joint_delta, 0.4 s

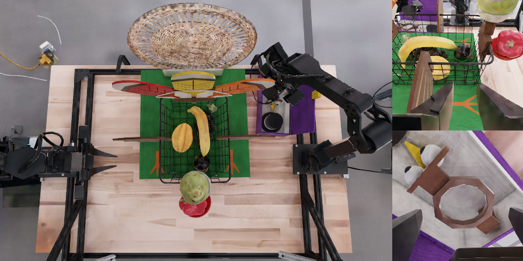R joints -59 99 67 -55 11 -99, 285 -325 81, 14 -14 -98, 76 65 1, 77. L joints -1 36 54 -45 -1 -1, -3 221 307, 0 -88 -48, -100 0 0, 19. Camera -2 -3 920, 13 -1 -99, 0 -100 1

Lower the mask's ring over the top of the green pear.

R499511484524503496501 L500500500500500500499
